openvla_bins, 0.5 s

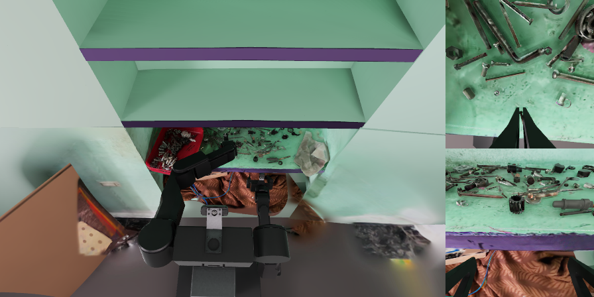R 207 162 1375, 1 -60 80, 100 1 -1, 99. L 30 44 1427, 1 34 94, 99 -12 4, 4. Camera 1258, 0 -54 -84

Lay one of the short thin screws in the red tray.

128 128 128 128 128 128 254 125 127 127 128 130 131 0
